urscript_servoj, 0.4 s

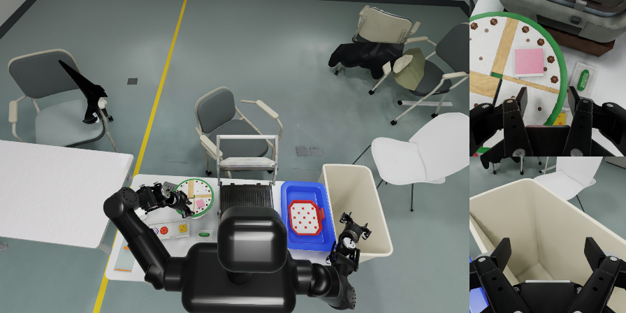R joints -2 -16 105 62 40 -6 11, 374 -610 151, 72 -54 -44, -60 -80 -1, 87. L joints -103 43 51 -91 -78 8 24, 348 247 185, 14 -36 -92, -92 -38 1, 54. Camera -135 25 1423, 55 2 -84, 7 -100 2
servoj([-0.0412, -0.2768, 1.8258, 1.0794, 0.6900, -0.1077, 0.2007]) # right
rq_move(2) # right
servoj([-1.7943, 0.7554, 0.8958, -1.5863, -1.3696, 0.1367, 0.4222]) # left
rq_move(98) # left

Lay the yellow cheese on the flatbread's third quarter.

rq_move(0) # right
servoj([-1.8317, 0.9614, 1.0144, -1.6797, -1.1550, -0.0148, 0.4725]) # left
rq_move(96) # left
